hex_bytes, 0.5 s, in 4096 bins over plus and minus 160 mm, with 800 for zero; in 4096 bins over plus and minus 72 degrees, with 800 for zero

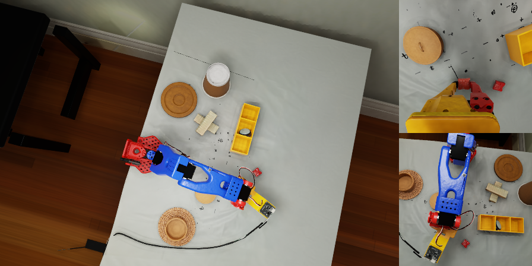R 108 764 -46, 4 100 -1, 62 -2 78, 20. Camera 800, 0 99 14, 100 0 0

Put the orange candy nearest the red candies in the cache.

8C12656BA8217E3AEEEEA
